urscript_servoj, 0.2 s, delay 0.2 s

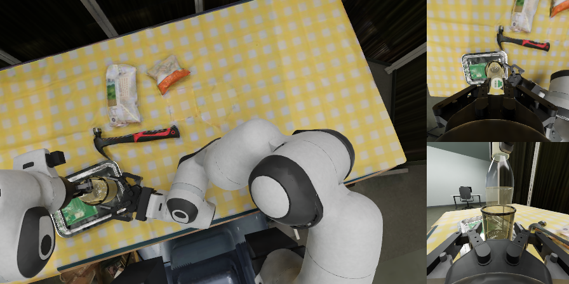R joints -13 57 44 -136 141 118 106, 367 216 60, 44 89 -9, 90 -44 -1, 76. L joints -8 -22 5 -156 3 133 -54, 378 229 216, -1 0 -100, 7 -100 0, 29. Camera 324 -108 973, 13 -3 -99, -24 -97 0
servoj([-0.2194, 0.9931, 0.7739, -2.3704, 2.4669, 2.0607, 1.8471]) # right
rq_move(26) # right
servoj([-0.1391, -0.3903, 0.0860, -2.7159, 0.0445, 2.3209, -0.9440]) # left
rq_move(168) # left

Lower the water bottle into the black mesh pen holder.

servoj([-0.2254, 0.9829, 0.7752, -2.3818, 2.4657, 2.0572, 1.8503]) # right
rq_move(0) # right
servoj([-0.1362, -0.4133, 0.0814, -2.7059, 0.0426, 2.2921, -0.9467]) # left
rq_move(76) # left
